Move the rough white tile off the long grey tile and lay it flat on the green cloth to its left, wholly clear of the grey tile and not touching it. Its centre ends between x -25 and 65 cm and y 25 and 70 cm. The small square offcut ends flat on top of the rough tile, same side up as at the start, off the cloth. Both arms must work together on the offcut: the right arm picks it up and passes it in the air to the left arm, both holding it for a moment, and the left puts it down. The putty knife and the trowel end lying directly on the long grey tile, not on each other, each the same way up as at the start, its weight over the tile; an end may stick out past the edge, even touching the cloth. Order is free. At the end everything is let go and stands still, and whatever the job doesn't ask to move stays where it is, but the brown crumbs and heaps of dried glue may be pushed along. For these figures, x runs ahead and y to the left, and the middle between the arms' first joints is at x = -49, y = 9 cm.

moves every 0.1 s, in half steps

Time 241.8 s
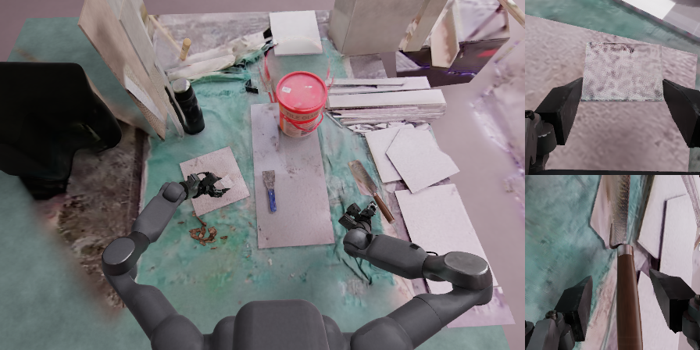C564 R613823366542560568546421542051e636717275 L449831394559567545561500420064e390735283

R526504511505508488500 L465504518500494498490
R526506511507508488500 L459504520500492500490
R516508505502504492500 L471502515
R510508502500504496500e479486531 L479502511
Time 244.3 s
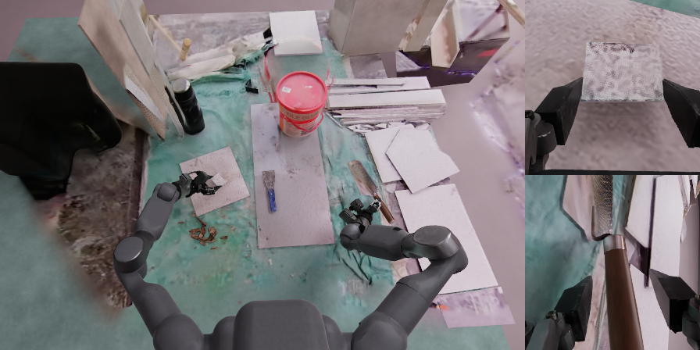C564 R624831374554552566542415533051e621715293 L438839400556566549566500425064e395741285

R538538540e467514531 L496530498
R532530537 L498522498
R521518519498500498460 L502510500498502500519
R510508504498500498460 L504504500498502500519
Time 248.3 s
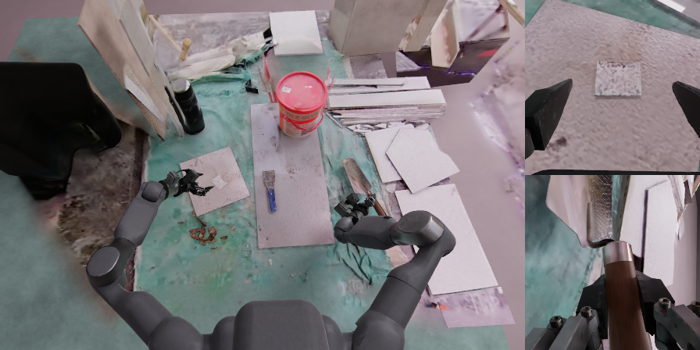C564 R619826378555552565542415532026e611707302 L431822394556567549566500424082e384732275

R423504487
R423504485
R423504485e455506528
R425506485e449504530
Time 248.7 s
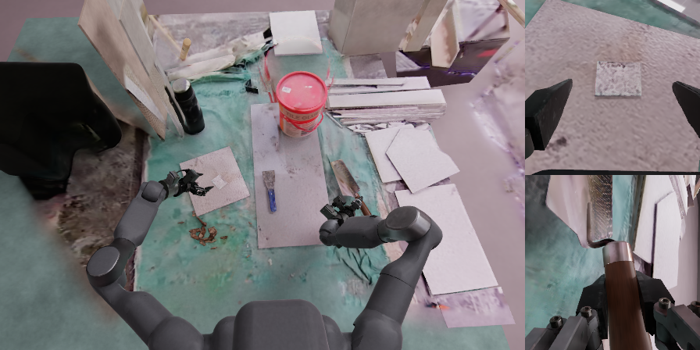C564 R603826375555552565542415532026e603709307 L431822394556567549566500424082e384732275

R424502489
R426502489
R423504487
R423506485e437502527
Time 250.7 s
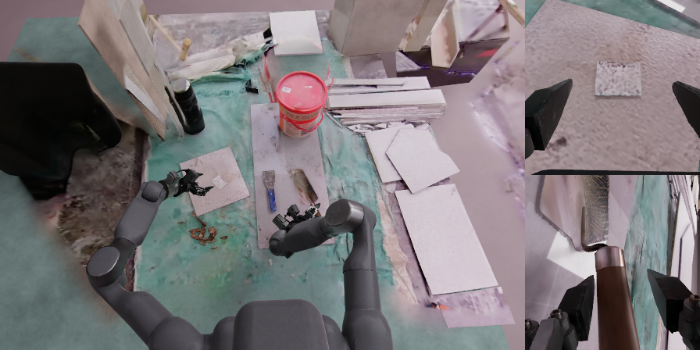C564 R557833367555551566542415532048e565719318 L431822394556567549566500424082e384732275

R502506494
R502504496
R502504496
R489490481
R473476467
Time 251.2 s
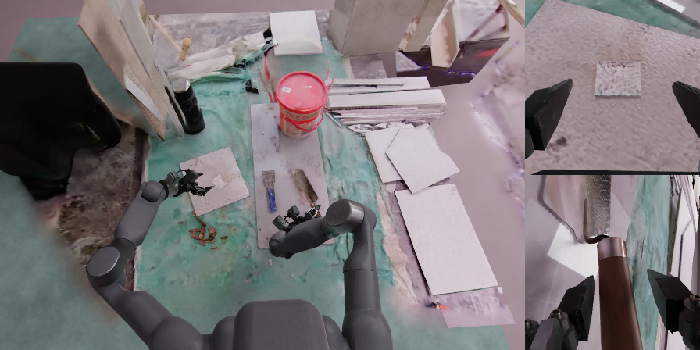C564 R557833364556552565541415533048e565718318 L431822394556567549566500424082e384732275

R460450462
R458430464
R467416480
R478416491
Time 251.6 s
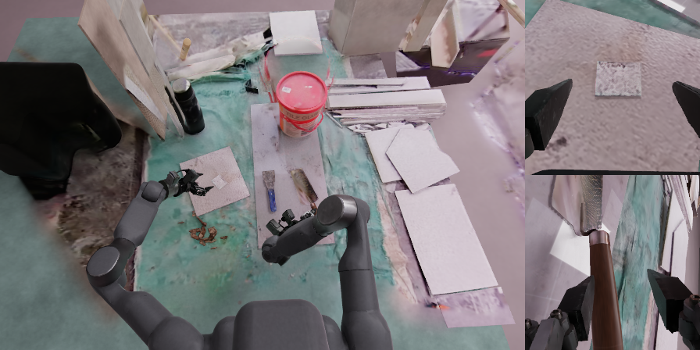C564 R550821357555553564542416533048e557707318 L431822394556567549566500424082e384732275

R490448500
R492478506
R496496502
R498496502
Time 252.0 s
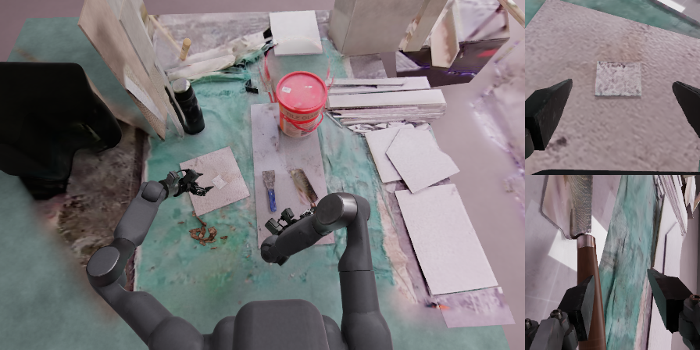C564 R549817357555552565542415533048e556701318 L431822394556567549566500424082e384732275

R498496502
hold
hold
hold
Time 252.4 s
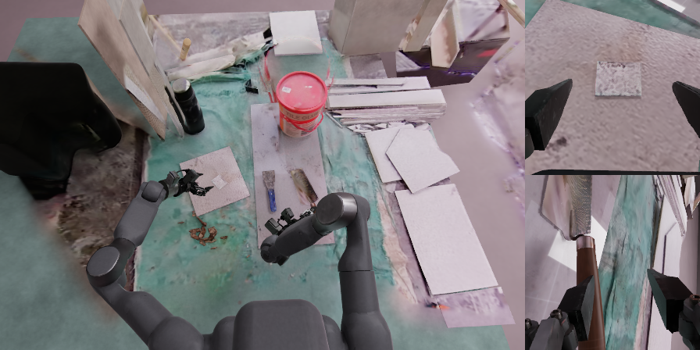C564 R549816357555552565542415533048e556701318 L431822394556567549566500424082e384732275

hold
hold
hold
hold
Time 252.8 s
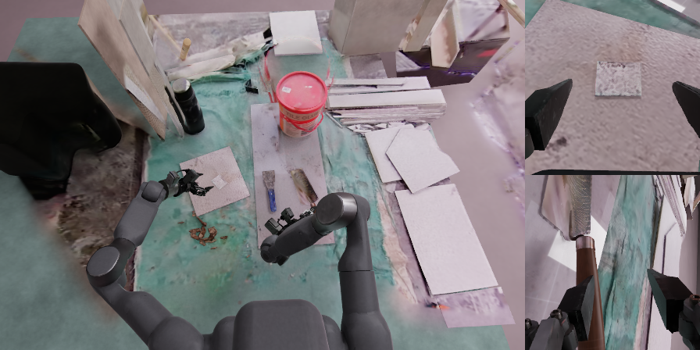C564 R549816357555552565542415533048e556701318 L431822394556567549566500424082e384732275

hold
hold
hold
hold
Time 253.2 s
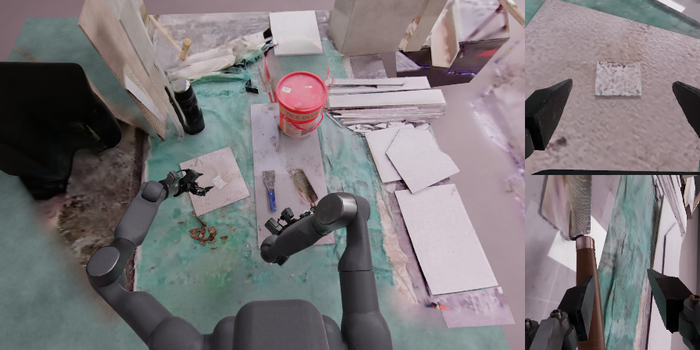C564 R549816357555552565542415533048e556701318 L431822394556567549566500424082e384732275

done
